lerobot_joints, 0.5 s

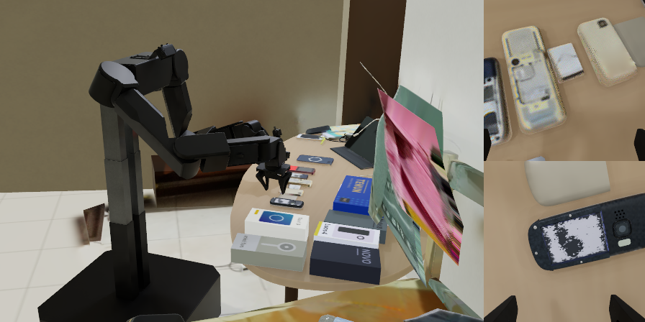R joints -59 14 64 -61 -54 39 79, 516 -32 69, 4 17 -98, 98 -19 1, 62. L joints 8 -10 -2 106 18 -11 -70, 447 192 73, 66 -22 -72, -29 -96 3, 99. Camera 1001 -1659 790, -33 88 -34, 94 35 0
{"right_j1.pos": -58.5, "right_j2.pos": 14.2, "right_j3.pos": 63.8, "right_j4.pos": -61.1, "right_j5.pos": -54.2, "right_j6.pos": 38.6, "right_j7.pos": 78.8, "right_grip.pos": 62, "left_j1.pos": 7.7, "left_j2.pos": -9.7, "left_j3.pos": -1.6, "left_j4.pos": 105.8, "left_j5.pos": 17.5, "left_j6.pos": -10.7, "left_j7.pos": -69.7, "left_grip.pos": 99}

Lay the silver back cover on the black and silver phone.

{"right_j1.pos": -41.7, "right_j2.pos": 37.0, "right_j3.pos": 56.6, "right_j4.pos": -99.5, "right_j5.pos": -54.0, "right_j6.pos": 5.0, "right_j7.pos": 70.5, "right_grip.pos": 62, "left_j1.pos": 29.6, "left_j2.pos": -16.0, "left_j3.pos": -19.6, "left_j4.pos": 86.3, "left_j5.pos": 34.6, "left_j6.pos": -26.0, "left_j7.pos": -84.8, "left_grip.pos": 95}
